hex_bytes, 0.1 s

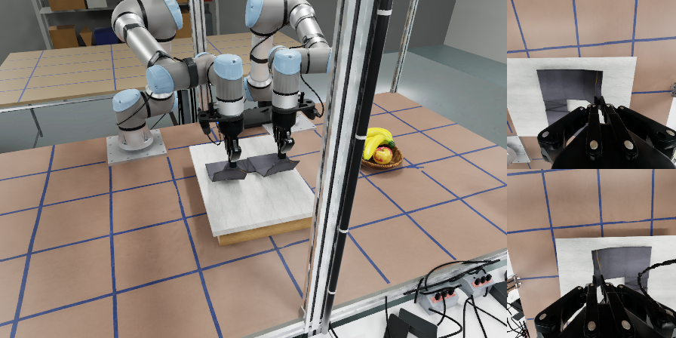R -68 593 926, -1 100 1, -28 -1 96, 12. L 90 591 971, 0 100 0, 28 0 -96, 9. Camera 815, 0 55 83, 100 0 0

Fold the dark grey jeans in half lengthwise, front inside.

7FD7DE844800800800FF2800821844800800800FFF
